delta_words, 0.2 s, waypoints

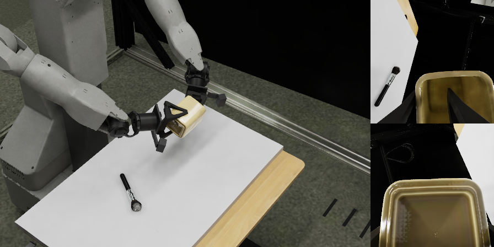R -15 1374 1417, 93 20 30, -27 95 19, 79. L 26 1399 1460, -9 15 -99, 17 -97 -16, 36. Base. Camera 1581, 0 70 71, 100 0 0

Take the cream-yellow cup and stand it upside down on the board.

R left 14 up 4 near 19 tipaway 0 close 7 L right 11 up 2 away 13 tipaway 0 close 1 B499500500
